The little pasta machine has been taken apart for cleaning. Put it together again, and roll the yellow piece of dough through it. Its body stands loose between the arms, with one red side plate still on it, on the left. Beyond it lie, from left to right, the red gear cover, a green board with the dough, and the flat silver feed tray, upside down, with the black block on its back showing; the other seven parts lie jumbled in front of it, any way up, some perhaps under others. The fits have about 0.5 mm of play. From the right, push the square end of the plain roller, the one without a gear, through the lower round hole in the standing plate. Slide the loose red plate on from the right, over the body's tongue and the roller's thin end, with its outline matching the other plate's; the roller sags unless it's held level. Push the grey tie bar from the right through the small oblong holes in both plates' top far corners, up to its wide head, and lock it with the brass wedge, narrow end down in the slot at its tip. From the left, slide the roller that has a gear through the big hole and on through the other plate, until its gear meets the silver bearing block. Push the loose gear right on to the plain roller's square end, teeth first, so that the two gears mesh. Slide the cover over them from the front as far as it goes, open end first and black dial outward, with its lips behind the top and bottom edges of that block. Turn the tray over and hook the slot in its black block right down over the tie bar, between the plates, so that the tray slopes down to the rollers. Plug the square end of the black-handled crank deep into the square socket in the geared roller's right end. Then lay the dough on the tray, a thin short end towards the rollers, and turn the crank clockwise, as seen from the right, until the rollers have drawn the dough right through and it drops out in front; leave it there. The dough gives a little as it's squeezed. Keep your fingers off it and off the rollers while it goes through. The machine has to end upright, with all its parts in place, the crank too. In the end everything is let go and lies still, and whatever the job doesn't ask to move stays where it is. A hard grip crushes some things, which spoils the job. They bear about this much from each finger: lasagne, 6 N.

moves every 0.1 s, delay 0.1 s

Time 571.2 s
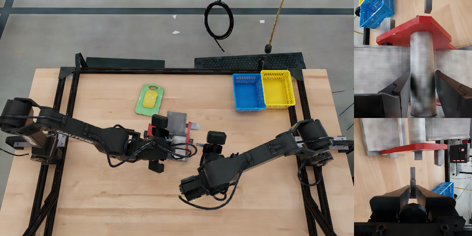C567 R519731323491566574512427567010 L490730327559567545491561421025

R500496505504497498491
hold
hold
hold
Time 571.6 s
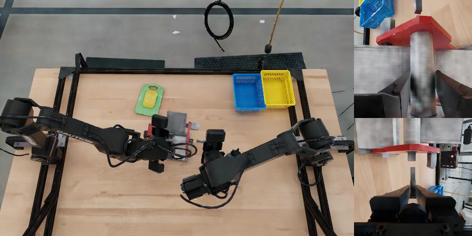C567 R519729325489562578507422563010 L490730327559567545491561421025

hold
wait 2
R499500499500501499491
R498501497
R498500498
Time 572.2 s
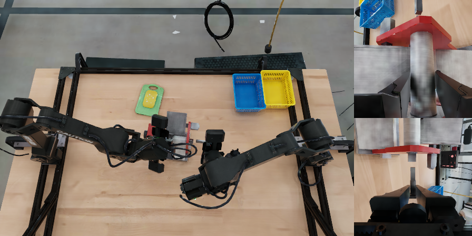C567 R518729325490562578507422563010 L490730327559567545491561421025

R498500499
R497500500
R497500501
R497500501
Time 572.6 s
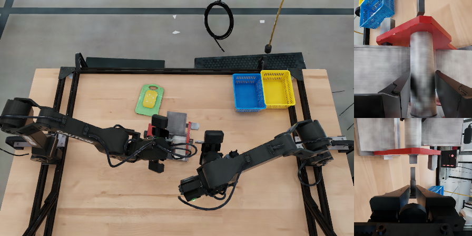C567 R517729324490562578507423563010 L490730327559567545491561421025

R497500501
R496500500
R497500500
R497500500
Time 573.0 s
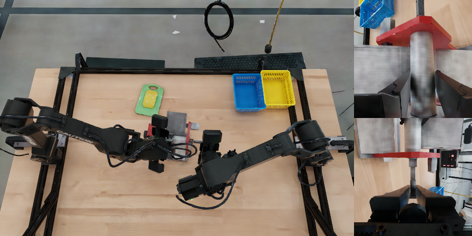C567 R516729324490562578507423563010 L490730327559567545491561421025

R497500500
R497500500
R496500500
R496500501
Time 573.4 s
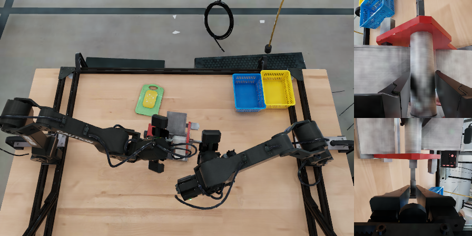C567 R516729325491562578506422563010 L490730327559567545491561421025

R500500500
R500500500
hold
hold
